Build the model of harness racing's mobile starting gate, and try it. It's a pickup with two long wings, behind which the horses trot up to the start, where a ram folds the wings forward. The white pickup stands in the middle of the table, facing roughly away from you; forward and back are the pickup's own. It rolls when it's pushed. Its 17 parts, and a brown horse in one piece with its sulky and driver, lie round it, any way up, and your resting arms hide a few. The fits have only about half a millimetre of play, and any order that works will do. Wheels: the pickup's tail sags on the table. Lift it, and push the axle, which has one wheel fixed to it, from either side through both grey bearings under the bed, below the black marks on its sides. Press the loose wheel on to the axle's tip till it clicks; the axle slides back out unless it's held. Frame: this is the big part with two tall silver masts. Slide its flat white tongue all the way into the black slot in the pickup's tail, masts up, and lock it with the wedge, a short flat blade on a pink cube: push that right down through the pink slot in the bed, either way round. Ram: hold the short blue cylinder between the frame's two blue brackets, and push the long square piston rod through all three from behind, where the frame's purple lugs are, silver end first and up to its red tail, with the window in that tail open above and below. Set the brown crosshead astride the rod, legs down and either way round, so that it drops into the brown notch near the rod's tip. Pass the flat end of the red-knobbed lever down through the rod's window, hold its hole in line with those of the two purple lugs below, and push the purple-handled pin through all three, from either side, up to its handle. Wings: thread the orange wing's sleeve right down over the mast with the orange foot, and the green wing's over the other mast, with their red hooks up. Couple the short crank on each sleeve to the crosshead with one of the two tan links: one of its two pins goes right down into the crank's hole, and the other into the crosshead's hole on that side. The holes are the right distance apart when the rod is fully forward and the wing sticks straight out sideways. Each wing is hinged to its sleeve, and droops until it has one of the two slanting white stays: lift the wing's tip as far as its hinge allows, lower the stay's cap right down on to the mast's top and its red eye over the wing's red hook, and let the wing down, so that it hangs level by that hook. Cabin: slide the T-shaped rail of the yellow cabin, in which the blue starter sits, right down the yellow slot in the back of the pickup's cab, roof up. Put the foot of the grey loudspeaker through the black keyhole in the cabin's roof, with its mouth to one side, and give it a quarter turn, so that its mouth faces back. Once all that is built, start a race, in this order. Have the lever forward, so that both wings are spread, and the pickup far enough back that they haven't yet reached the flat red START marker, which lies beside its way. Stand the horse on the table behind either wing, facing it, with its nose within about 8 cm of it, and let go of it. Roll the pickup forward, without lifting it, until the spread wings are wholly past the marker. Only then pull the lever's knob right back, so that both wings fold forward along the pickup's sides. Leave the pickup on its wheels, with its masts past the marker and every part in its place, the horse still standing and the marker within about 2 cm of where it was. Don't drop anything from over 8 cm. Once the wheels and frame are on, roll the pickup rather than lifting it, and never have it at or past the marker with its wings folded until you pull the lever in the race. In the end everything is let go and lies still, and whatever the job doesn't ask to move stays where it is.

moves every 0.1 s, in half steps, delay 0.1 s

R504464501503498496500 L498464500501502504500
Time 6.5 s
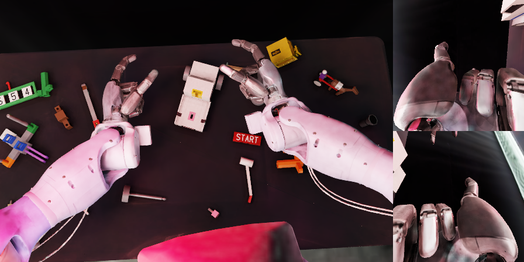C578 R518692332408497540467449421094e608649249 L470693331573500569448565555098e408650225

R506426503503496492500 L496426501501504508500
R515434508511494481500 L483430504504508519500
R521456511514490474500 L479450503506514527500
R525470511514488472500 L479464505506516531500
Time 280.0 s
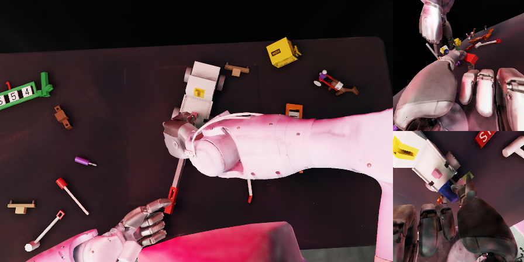C578 R495716297511587548598498480023e574620269 L483718255585476547534593485010e394648193

L501500506
L501500504
L501500504
L501500506
L501498506
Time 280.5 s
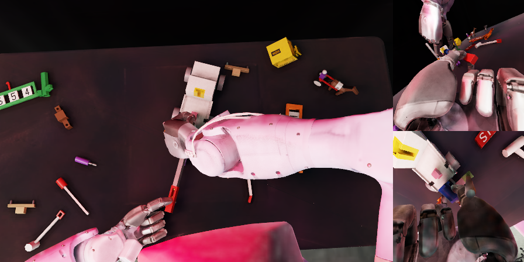C578 R495716297511587548598498480023e574620269 L484718255585476546534593485010e394648193

L501498506
L501500508
L501500508
R499502496 L500500500
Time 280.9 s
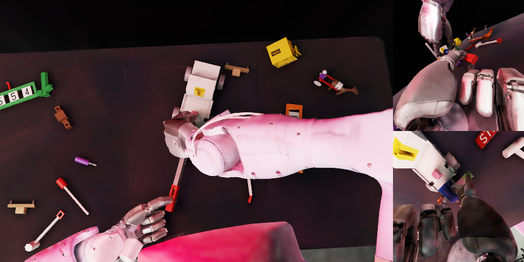C578 R495716297512587548598498480023e574620269 L484718256585476546534593484010e394649194

R497502496
R497500496
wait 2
L498500500
L498498498
hold
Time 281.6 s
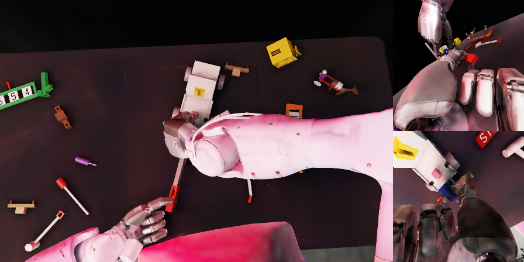C578 R495716297511587548598498480023e573620269 L484718255585476547534593485010e394649193

L499500496
L497500494
L497500496
hold
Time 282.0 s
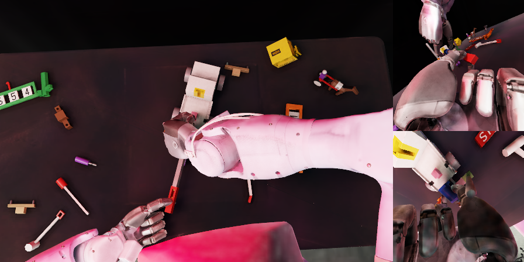C578 R495716297511587548598498480023e573620269 L483718255585476547534593485010e394648193

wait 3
L500500500499502494492
L502502500497504490492
L504502499495502489492
L502500500495502489492
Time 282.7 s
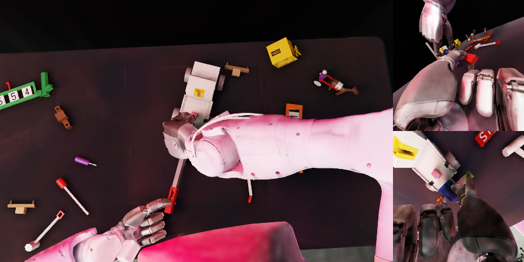C578 R495716297511587548598498480023e573620269 L483718255585473546538591483010e394649193

L502500502499502494492
L501500504
L500500500
hold
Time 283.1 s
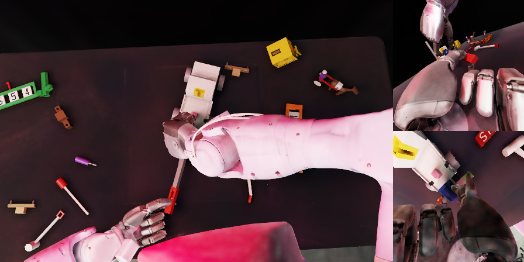C578 R495716297511587548598498480023e573620269 L483718255584470545542589482010e395650194

hold
hold
hold
L500502498
L502502500
L500500500
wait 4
L500500498
L500500498
L502500502
L501500504
L501500504
L500500500
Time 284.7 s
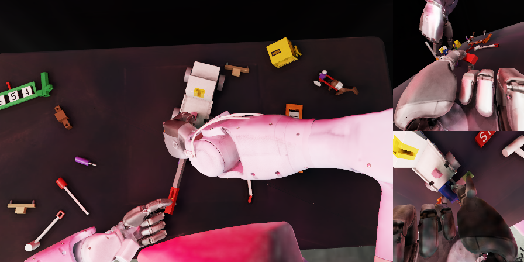C578 R495716297511587548598498480023e573620269 L484718254584470545542589482010e395650194

hold
L500498500
L498496500
hold
hold
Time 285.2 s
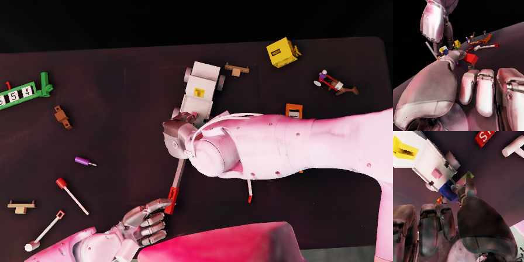C578 R495716297511587548598498480023e573620269 L483718254584470545542589482010e395649194

L500500498
L501502496
L502502500
L501500504
L500500500
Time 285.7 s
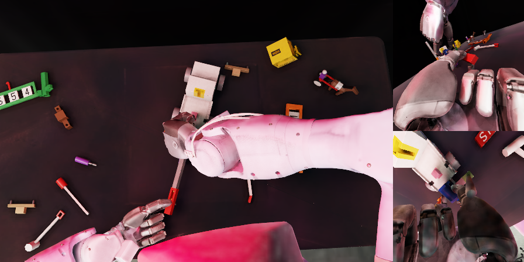C578 R495716297511587548598498480023e573620269 L483718254584470545542589482010e395649193

hold
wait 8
R502502500502500502490
hold
hold
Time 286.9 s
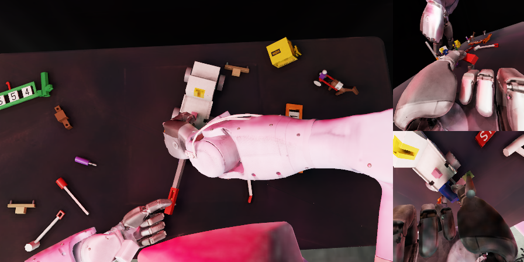C578 R495716297511587548598499480023e574620269 L483718254584470545542589482010e395649193

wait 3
L500500498503500494492
L500500498507502491492
L500500500500500500492
L500500500
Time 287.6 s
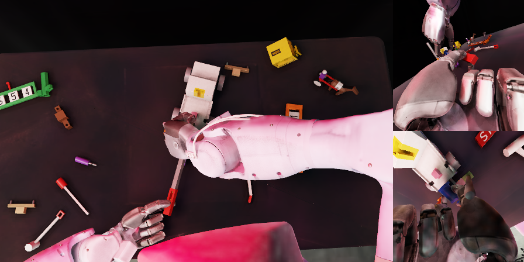C578 R495716297510587548598499480023e574621269 L483717254584469545543589482010e394649193

hold
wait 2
L500500500505502495492
L502502500507502491492
L500500500500500500492
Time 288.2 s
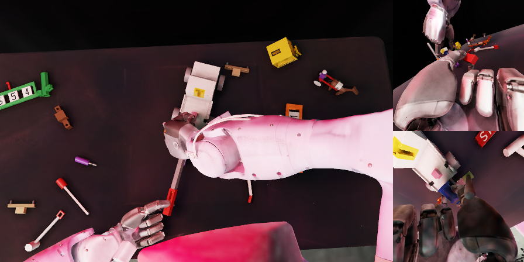C578 R495716297510587548598499480023e574621269 L482717253583466544545588484010e394649193

L500500500500500500492
L500488502
L496490499
L496498499
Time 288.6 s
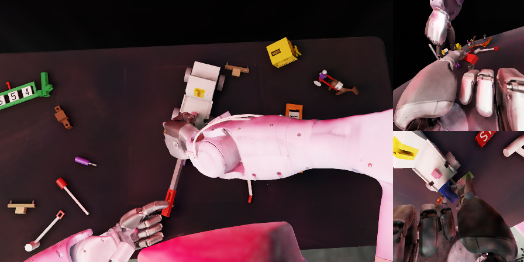C578 R495716297510587548598499480023e574621269 L482716253583465544545588484010e394649193

hold
hold
L502500500501500510492
L502502500504500519492
L500504500505498523492
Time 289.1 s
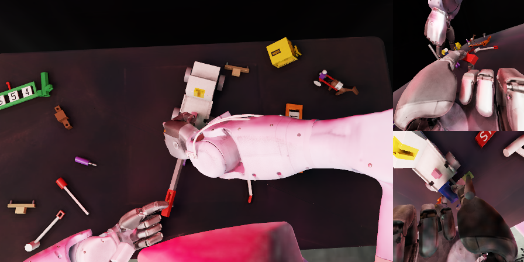C578 R495716297510587548598499480023e574621269 L482716253585469544541590484010e393647192

L500504500503498523492
L500504500503498523492
L500504500503498523492
L500504502503498523492
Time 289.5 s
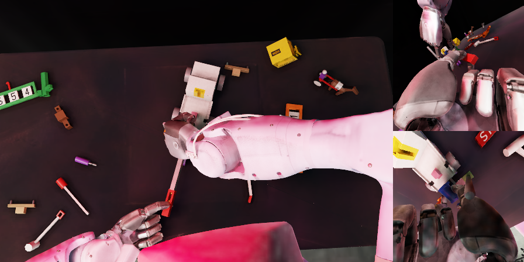C578 R495716297510587548598499480023e574621269 L482716253588483544525596487010e392645192

L500504502505498523492
L502504500505498521492
L502504500503498521492
L500504500503498523492
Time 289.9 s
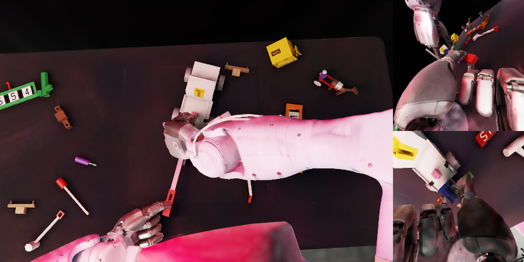C578 R495716297510587548598499480023e574621269 L483717253589496545509599490010e392643191

L500504500503498523492
L500502500502500512492
hold
hold
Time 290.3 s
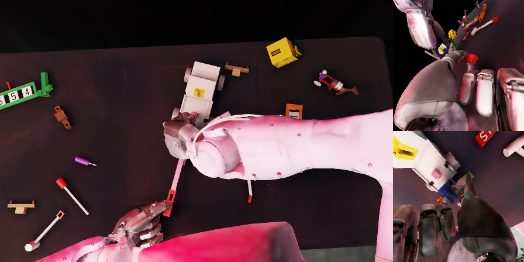C578 R495716297510587548598499480023e574621269 L483718253589506546497600492010e392643191

hold
L501498504
L501498506
L501498506
L501498506
L501500506
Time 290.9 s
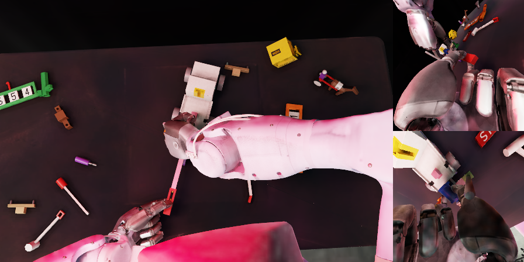C578 R495716297510587548598499480023e574621269 L483718254589506545497600492010e392643192

L501500504
L501500504
L501500504
L499500504
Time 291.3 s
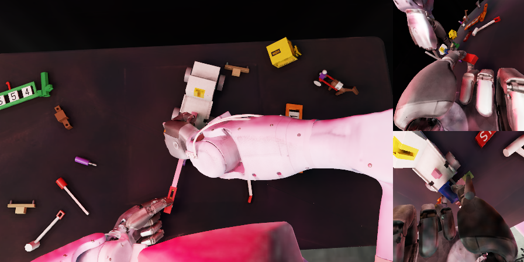C578 R495716297510587548598499480023e574621269 L483717255589506545497600492010e392643192

L499502504
L501502504
L501500504
L501500504
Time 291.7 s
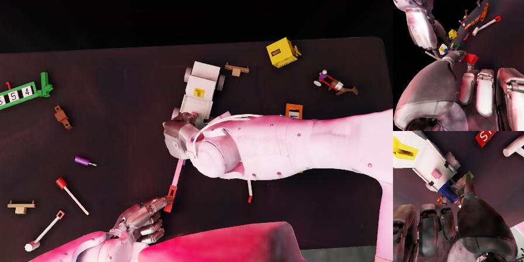C578 R495716297510587548598499480023e574621269 L483718256589506545497600492010e392644193

hold
L501500504
L501500504
L501500504
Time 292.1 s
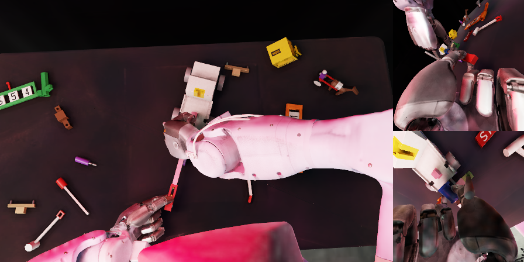C578 R495716297510587548598499480023e574621269 L484718256589506545497600492010e392644193

L501500504
L501500506
L501500506
L501500506
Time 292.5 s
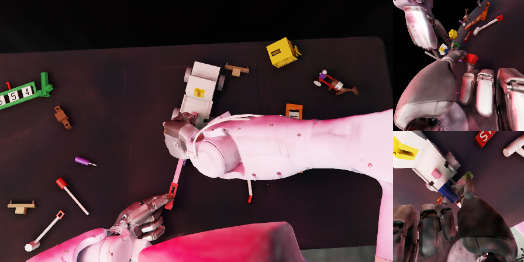C578 R495716297510587548598499480023e574621269 L484718257589506545497600492010e392644193

L501500506
L501500508
L503500508
L503500506
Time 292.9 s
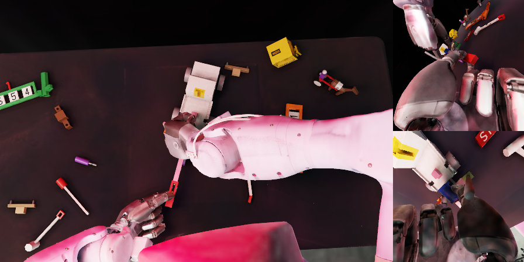C578 R495716297510587548598499480023e574621269 L484718259589506545497600492010e393645194

L501500506
L501500506
L503500506
L503500508
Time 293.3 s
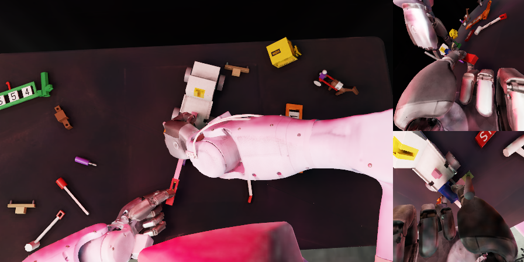C578 R495716297510587548598499480023e574621269 L485718260589506545497600492010e393645195

L501500508
L501500506
L503500506
L503500506
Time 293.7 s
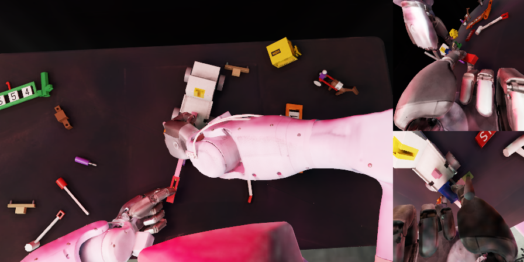C578 R495716297510587548598499480023e574621269 L485718261589506545497600492010e393646195

L501500506
L501500506
L503500508
L503500508
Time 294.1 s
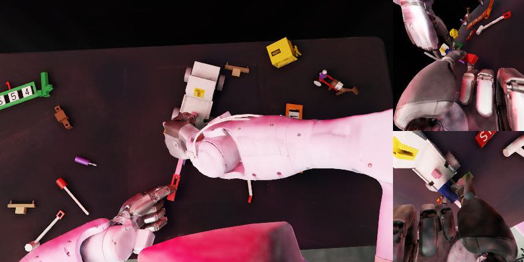C578 R495716297510587548598499480023e574621269 L485718263589506545497600492010e394646196

L501500506
L501500506
L501500506
L501500504
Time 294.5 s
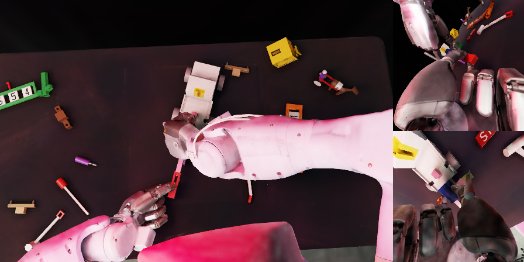C578 R495716297510587548598499480023e574621269 L486718264589506545497600492010e394647197

L501500504
L501500504
L501500504
L501500504
